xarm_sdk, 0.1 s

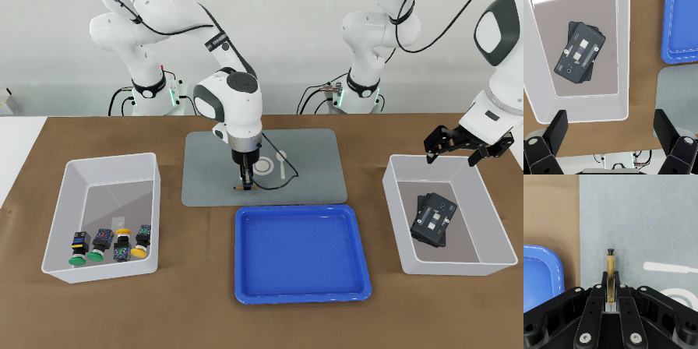R 487 -43 32, 14 1 -99, -99 -7 -14, 10. L 601 399 281, -10 -1 -100, -10 -99 2, 88. Camera 1037 -33 853, -58 3 -81, 3 100 2
right.set_servo_cartesian([487.4, -43.3, 32.3, -171.9, 0.0, -85.8])
right.set_gripper_position(99)
left.set_servo_cartesian([601.5, 399.3, 281.2, 179.0, 5.5, -5.7])
left.set_gripper_position(849)

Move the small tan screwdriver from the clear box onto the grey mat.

right.set_servo_cartesian([486.4, -44.3, 21.2, -172.0, 0.0, -85.8])
right.set_gripper_position(2)
left.set_gripper_position(850)
